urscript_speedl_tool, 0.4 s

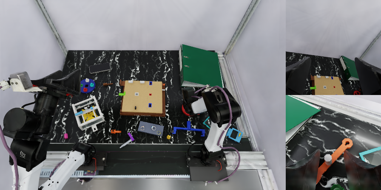R 390 929 515, 87 22 44, 45 -2 -89, 46. L -249 451 353, 16 -28 95, 87 -41 -27, 86. Camera 968, -1 86 51, 100 1 0

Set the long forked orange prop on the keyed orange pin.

speedl(in_tool([0.000, 0.000, 0.001, 0.00, 0.00, 0.01]), a=5) # right
rq_move(122) # right
speedl(in_tool([0.000, 0.000, 0.000, 0.00, 0.00, 0.00]), a=5) # left
rq_move(0) # left
